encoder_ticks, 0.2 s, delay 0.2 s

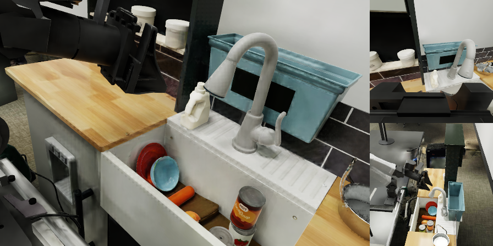R joints 13 46 13 17 26 9, 289 -3 247, 94 -23 -26, -25 -97 -2, 50. Camera -26 -315 442, 69 50 -52, 65 -74 15
2198,2568,2191,2237,2346,2146,50

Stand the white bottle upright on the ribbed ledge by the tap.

2211,2554,2196,2159,2388,2171,49
